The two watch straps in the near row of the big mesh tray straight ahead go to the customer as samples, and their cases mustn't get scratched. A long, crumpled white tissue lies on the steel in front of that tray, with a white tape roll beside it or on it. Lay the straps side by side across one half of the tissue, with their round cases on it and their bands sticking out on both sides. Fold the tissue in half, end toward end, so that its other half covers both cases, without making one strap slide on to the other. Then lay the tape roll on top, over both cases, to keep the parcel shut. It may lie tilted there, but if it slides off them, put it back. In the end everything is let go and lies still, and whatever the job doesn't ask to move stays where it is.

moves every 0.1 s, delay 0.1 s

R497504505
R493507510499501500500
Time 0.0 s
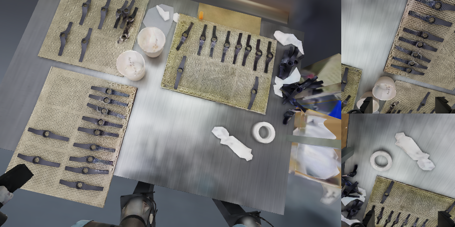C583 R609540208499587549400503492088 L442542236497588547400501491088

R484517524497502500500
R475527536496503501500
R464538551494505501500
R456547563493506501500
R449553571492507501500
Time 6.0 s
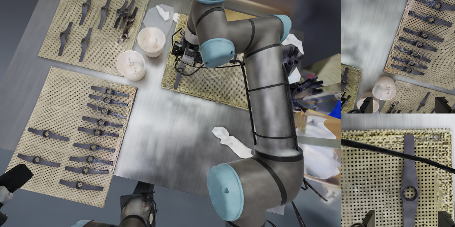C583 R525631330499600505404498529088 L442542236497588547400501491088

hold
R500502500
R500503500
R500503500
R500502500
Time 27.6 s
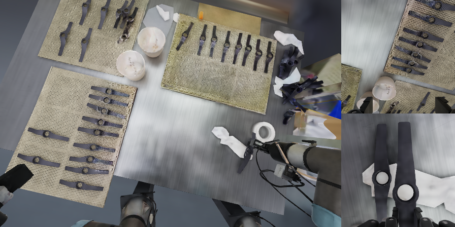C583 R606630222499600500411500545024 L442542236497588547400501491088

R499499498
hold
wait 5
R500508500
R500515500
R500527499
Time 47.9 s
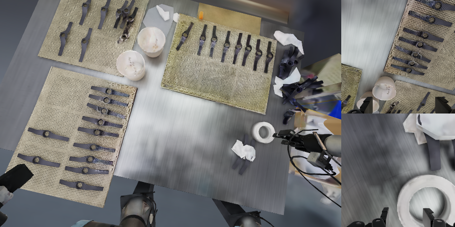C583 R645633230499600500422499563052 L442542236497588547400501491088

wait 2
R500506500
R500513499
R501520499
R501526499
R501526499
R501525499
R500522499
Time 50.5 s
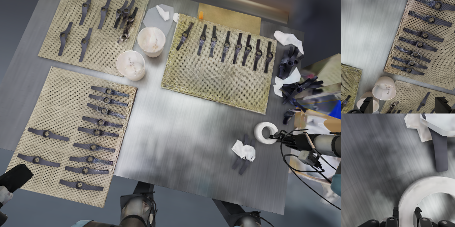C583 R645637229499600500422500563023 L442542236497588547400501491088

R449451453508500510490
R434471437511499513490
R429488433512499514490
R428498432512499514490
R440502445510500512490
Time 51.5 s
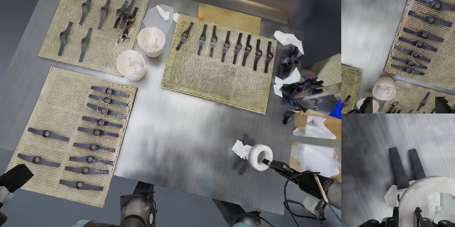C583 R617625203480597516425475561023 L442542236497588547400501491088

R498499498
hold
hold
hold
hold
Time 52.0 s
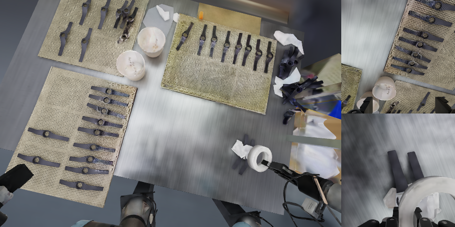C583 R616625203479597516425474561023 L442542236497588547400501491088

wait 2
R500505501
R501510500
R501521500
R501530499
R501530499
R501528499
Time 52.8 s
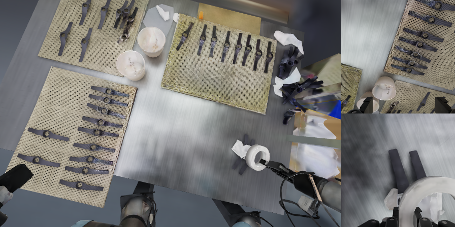C583 R617630203480597516425474561023 L442542236497588547400501491088

R500523499
R500518499
R500513499
R500508499
R500505499500500500521
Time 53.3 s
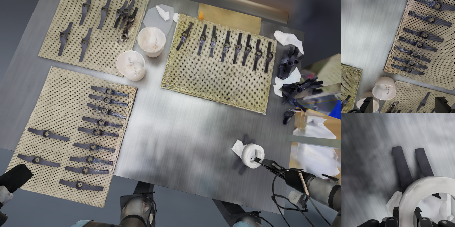C583 R617635203480597516425474561023 L442542236497588547400501491088

R500502499500500500521
R500501500500500500521
R500501500500500500521
R500501500500500500517
hold
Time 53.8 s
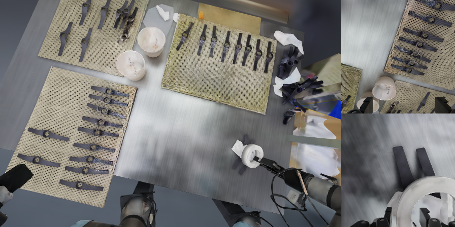C583 R617636202480597516425474561044 L442542236497588547400501491088

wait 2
R501494499
R502488498
R503469497
R505451497
R503437499
R500429501
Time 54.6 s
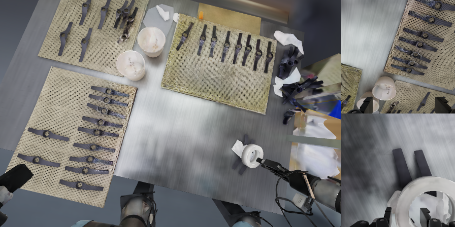C583 R618628202479596516425474561044 L442542236497588547400501491088

R498437502
R496447503
R496464502
R497477501
R499487501
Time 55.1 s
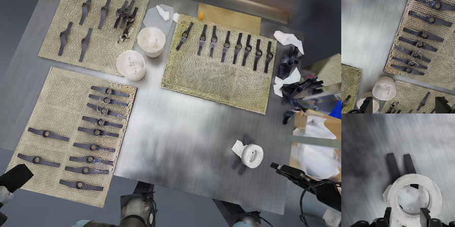C583 R617613202479597516425474561044 L442542236497588547400501491088

R499493501
R500496501
R500497501
hold
hold
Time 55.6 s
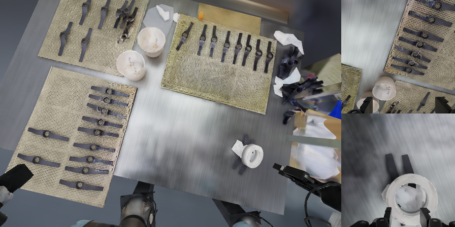C583 R617611202479597516425474561044 L442542236497588547400501491088

hold
hold
hold
hold
hold
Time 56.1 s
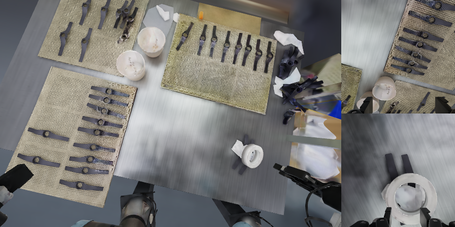C583 R617611203480597516425474561044 L442542236497588547400501491088

hold
hold
hold
hold
hold
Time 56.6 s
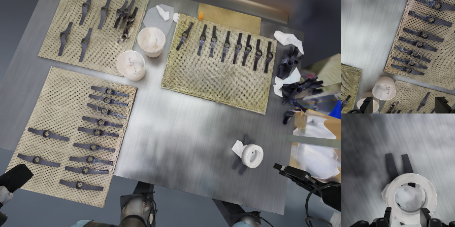C583 R617611203480597516425474561044 L442542236497588547400501491088

hold
hold
hold
hold
hold
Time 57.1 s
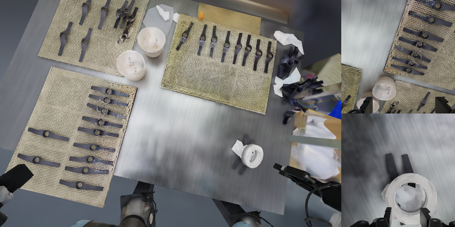C583 R617611203480597516425474561044 L442542236497588547400501491088

done
